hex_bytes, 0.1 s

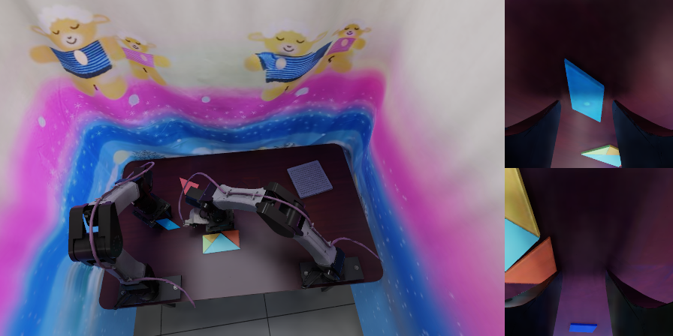R -103 987 365, 1 100 0, -12 0 99, 43. L -361 977 372, 1 100 0, 55 0 84, 51. Camera 1000, -2 85 53, 100 2 0

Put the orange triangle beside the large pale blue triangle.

80B80A8018008008007A68008008008008008006A1
